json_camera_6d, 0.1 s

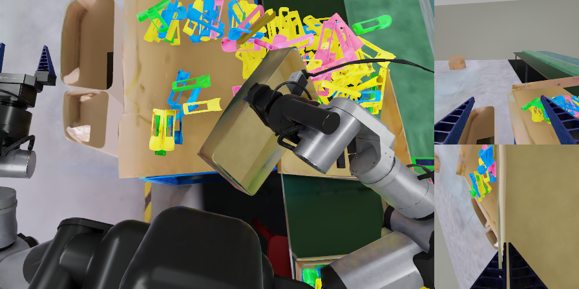R 80 -120 651, -36 -42 84, 60 59 55, 6. L -471 -235 590, 6 -99 13, 100 6 0, 103. Camera 1015, 0 -20 -98
{"right": {"position": [0.080, -0.120, 0.651], "rotation": [0.719, -0.694, -0.037, 0.595, 0.587, 0.548], "gripper": 0.006}, "left": {"position": [-0.471, -0.235, 0.590], "rotation": [0.003, -0.131, -0.991, 0.998, 0.059, -0.005], "gripper": 0.103}}

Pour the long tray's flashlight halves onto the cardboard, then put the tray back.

{"right": {"position": [0.219, -0.054, 0.710], "rotation": [0.832, -0.535, -0.146, 0.554, 0.806, 0.207], "gripper": 0.000}, "left": {"position": [-0.471, -0.235, 0.590], "rotation": [0.003, -0.131, -0.991, 0.998, 0.060, -0.004], "gripper": 0.103}}
